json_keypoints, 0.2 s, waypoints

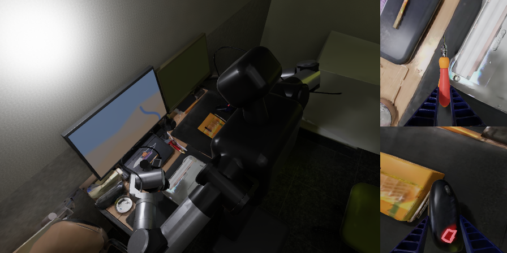R 304 -432 81, 45 21 -86, 41 -91 -1, 50. L 304 210 81, 18 -32 -93, -88 -48 0, 19. Camera -100 503 1153, 37 -50 -79, -81 -59 -1
{"right": {"points": [249.4, -457.8, 184.8, 289.5, -400.3, 81.4, 318.4, -463.9, 80.8]}, "left": {"points": [283.0, 249.2, 192.1, 287.3, 200.9, 80.6, 321.2, 219.5, 80.5]}}

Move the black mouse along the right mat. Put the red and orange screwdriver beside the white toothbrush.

{"right": {"points": [244.2, -474.4, 184.9, 295.9, -440.2, 81.2, 305.6, -465.9, 81.3]}, "left": {"points": [283.4, 227.0, 193.0, 296.4, 183.6, 81.4, 313.8, 193.5, 81.4]}}
